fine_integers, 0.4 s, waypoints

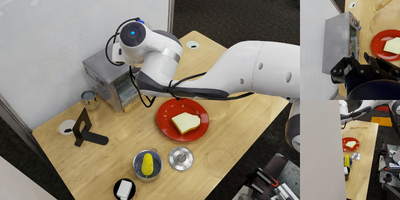R 770 67 286, 36 -39 -85, -93 -6 -37, 45. Camera 262 486 902, 46 -42 -78, -67 -74 0
77010,6743,28584,21081,-21383,8667,4464

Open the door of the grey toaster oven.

77284,6730,28668,21062,-21388,8714,4508
